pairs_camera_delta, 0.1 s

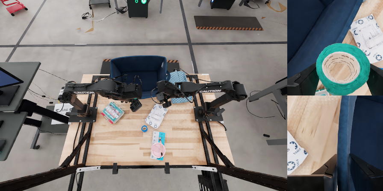R 100 -6 811, -52 5 86, -28 -95 -11, 12. L -55 17 712, 40 11 91, 57 75 -34, 50. Camera 928, -1 -42 -91

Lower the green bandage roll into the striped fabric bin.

R: position x=+0 y=+0 z=+0 rotation rx=-0.1 ry=+0.0 rz=+0.1 grip=-12 | L: position x=-1 y=-39 z=+4 rotation rx=-1.0 ry=-0.2 rz=+2.2 grip=-42
